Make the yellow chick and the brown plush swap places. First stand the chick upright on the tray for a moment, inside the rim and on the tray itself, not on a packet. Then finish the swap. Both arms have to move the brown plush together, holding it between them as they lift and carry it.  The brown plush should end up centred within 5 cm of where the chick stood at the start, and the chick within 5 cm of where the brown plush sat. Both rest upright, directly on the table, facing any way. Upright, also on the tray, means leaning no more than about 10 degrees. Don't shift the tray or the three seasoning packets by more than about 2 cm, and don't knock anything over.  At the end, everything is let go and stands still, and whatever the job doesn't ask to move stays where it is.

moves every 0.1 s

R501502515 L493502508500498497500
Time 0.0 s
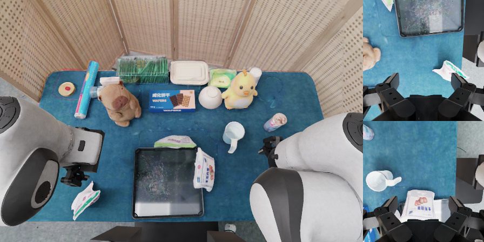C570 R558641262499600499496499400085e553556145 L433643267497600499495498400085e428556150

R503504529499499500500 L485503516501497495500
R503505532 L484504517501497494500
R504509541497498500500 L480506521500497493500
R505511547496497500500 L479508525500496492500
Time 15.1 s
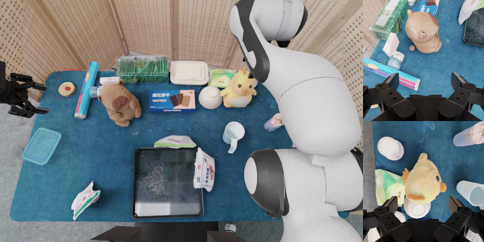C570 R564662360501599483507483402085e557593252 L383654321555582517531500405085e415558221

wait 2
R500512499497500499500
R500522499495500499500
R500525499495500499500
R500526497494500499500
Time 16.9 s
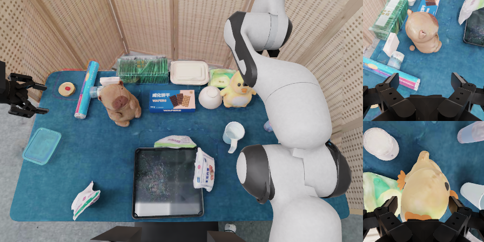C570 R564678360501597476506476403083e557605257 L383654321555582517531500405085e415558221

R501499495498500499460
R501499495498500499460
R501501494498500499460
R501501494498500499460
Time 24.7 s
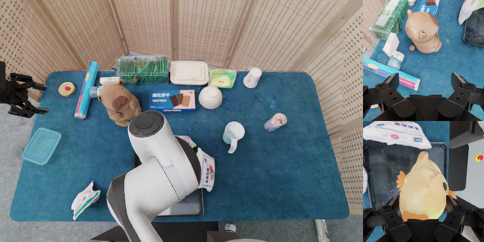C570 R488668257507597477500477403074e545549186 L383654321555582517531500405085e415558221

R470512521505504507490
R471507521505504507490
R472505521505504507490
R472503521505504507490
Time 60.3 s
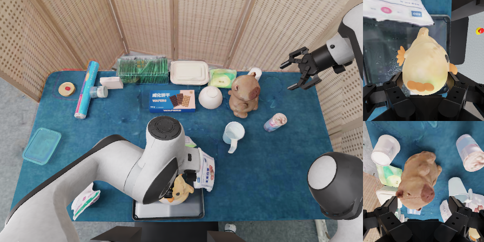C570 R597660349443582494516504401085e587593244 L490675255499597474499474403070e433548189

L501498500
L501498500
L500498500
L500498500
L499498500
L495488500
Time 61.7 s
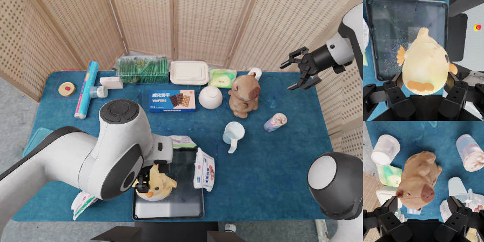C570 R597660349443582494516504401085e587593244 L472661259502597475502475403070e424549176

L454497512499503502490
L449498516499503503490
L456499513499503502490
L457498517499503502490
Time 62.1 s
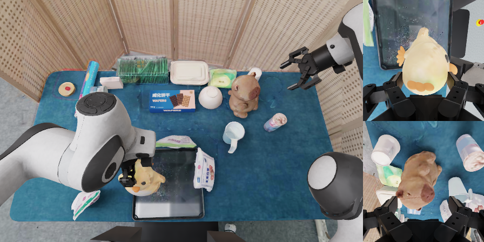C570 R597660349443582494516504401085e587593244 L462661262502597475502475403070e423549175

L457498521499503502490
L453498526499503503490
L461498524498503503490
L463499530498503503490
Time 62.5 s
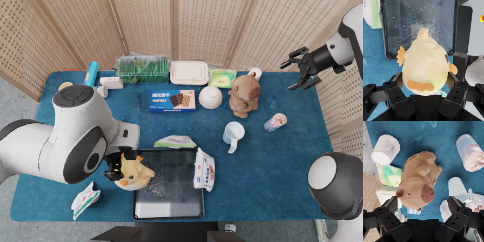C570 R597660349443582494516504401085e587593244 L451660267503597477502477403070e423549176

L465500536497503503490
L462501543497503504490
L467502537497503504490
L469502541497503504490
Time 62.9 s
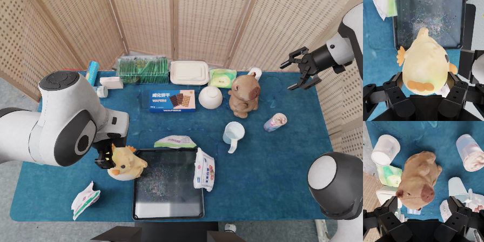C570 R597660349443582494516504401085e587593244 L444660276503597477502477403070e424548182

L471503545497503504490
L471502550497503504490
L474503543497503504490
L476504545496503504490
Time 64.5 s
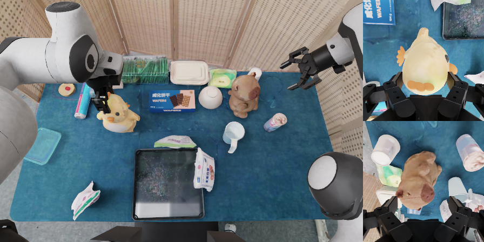C570 R597660349443582494516504401085e587593244 L435659322501598479502479402070e434557222

L490507549495502501490
L490507554496502501490
L491507545496502501490
L491518543496502501490
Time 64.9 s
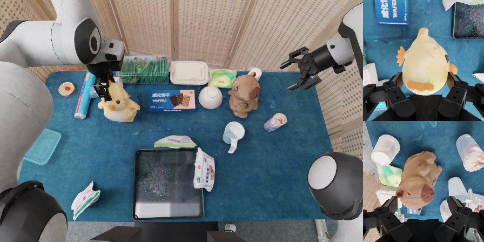C570 R597660349443582494516504401085e587593244 L434659333500598478502478402070e436564232

L492526538496502501490
L492528534496502501490
L493531526496502501490
L493530519496502501490
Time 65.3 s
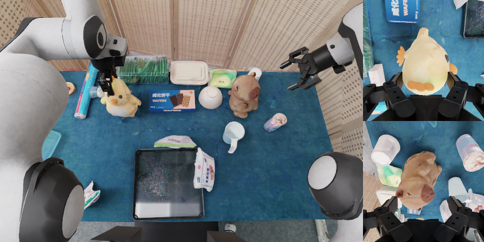C570 R597660349443582494516504401085e587593244 L434666341500597477502477403070e437570240

L493527513496502500490
L493519510497502500490
L493516508
L493515508
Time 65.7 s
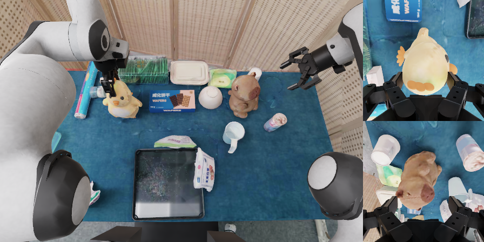C570 R597660349443582494516504401085e587593244 L434670342500597476502476403070e437573243

L493515507
L493515508
L493516508
L493517508
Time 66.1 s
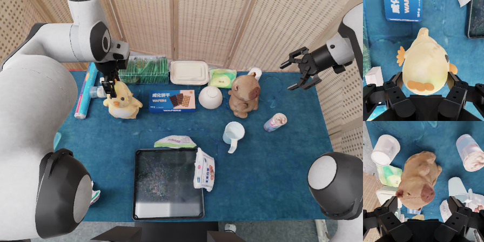C570 R597660349443582494516504401085e587593244 L434672342500597475502475403070e437574243

L493515507
L493515507
L493514507
L493512506
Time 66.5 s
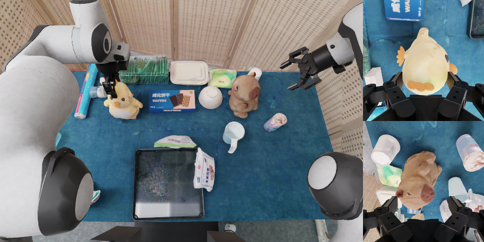C570 R597660349443582494516504401085e587593244 L434674342500597475502475403070e437574244

L493511506
L493510506
L494509506
L494509506
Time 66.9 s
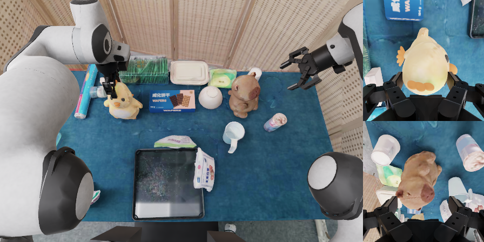C570 R597660349443582494516504401085e587593244 L433675342500597475502475403070e437575244

L494508506
L496506505
L498504504
L500504503
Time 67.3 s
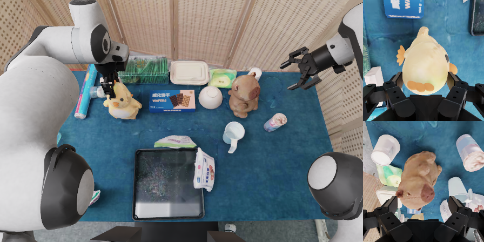C570 R597660349443582494516504401085e587593244 L432676343500597474500474403070e436576245

L501503503
L501503503
L501503502
L501503502
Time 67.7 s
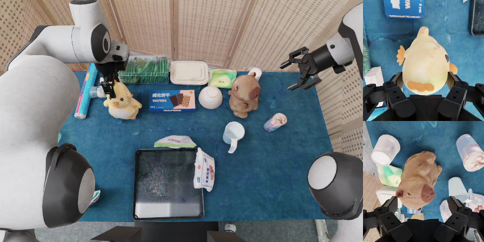C570 R597660349443582494516504401085e587593244 L432676343500597474500474403070e437576246

L500503502
L500503502
L500503502
L500503502
L500503502
L500503502
L500503502
L500503502501499501515
L500503502501499501515
L500503502501499501515
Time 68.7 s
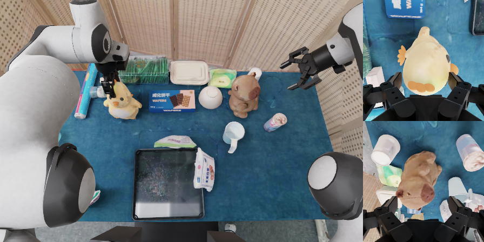C570 R597660349443582494516504401085e587593244 L432677344500597475500475403080e437577246

L500502500500499501509
L500499497
L500496496
L500495496
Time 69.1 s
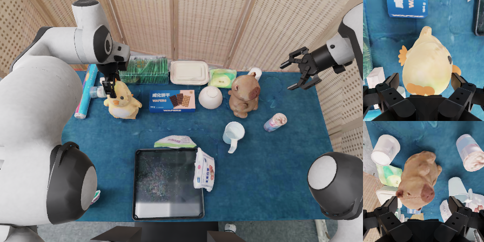C570 R597660349443582494516504401085e587593244 L432678345499597475501475403085e437578247

L500495496
L500495496
L500495495
L500496495
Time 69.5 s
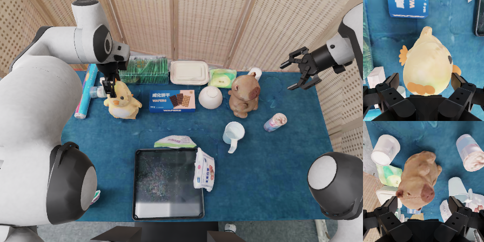C570 R597660349443582494516504401085e587593244 L432677345499597475501475403085e437577247

L500485495
L500474495
L499458496
L499446497
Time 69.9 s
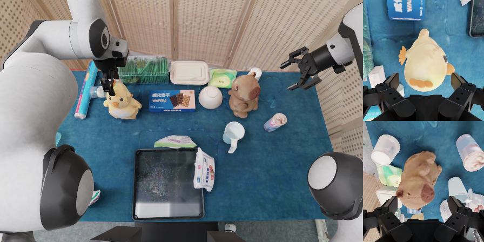C570 R597660349443582494516504401085e587593244 L433670344500597475501475403085e436575245

L498443499
L496445499
L495465500
L494483500
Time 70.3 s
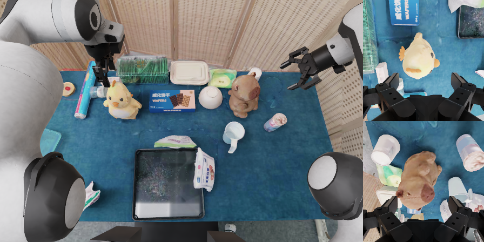C570 R597660349443582494516504401085e587593244 L434654344501597476501476403085e436571241

L493498501
L493505501
L493505501
L493505501
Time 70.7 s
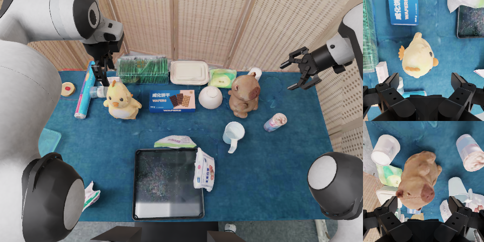C570 R597660349443582494516504401085e587593244 L433653343500597475501475403085e436571241

L494505502
L496504502
L498502502
L499500503
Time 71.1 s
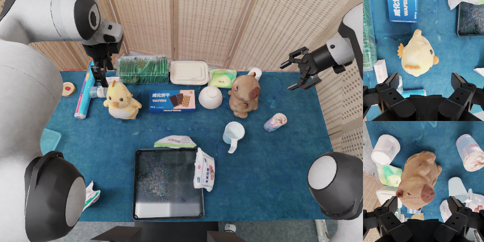C570 R597660349443582494516504401085e587593244 L432655343499597474501474403085e436572242

L500498502
L500498501
hold
hold
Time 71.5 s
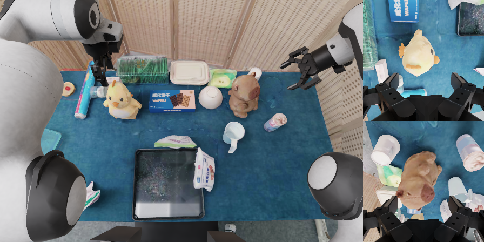C570 R597660349443582494516504401085e587593244 L432654344499597475501475403085e436572242

hold
hold
hold
hold
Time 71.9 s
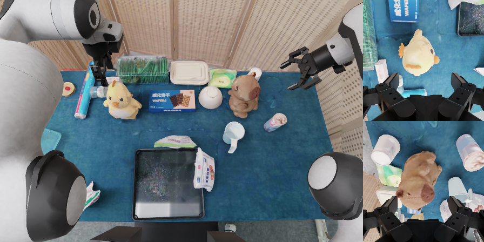C570 R597660349443582494516504401085e587593244 L432654344499597474501474403085e436572242

hold
hold
hold
hold
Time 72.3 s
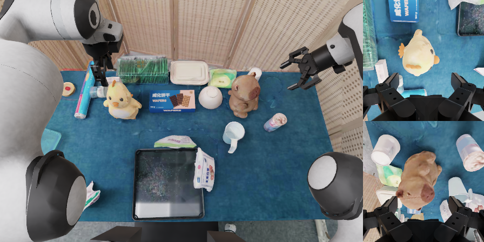C570 R597660349443582494516504401085e587593244 L432654344499597474501474403085e436572242

hold
hold
hold
hold
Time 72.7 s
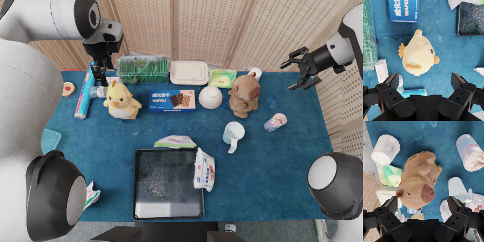C570 R597660349443582494516504401085e587593244 L432654344499597474501474403085e436572242

done
